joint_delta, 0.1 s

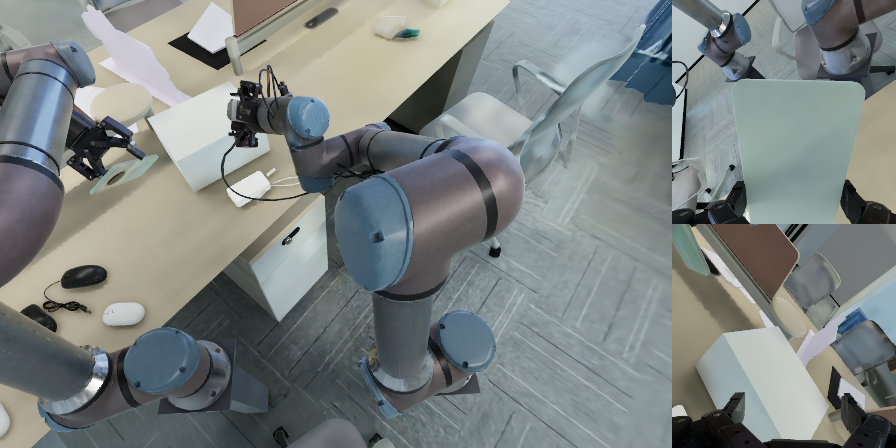R joints 112 -74 111 -186 -67 118, 555 183 303, 59 65 -48, 73 -17 67, 88. L joints 107 -81 91 -68 -121 12, 404 406 287, -26 -63 -74, -33 77 -54, 84. Camera -144 -29 928, 51 -3 -86, -6 -100 0

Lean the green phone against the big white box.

R504512514426494540500 L513528446579484524460
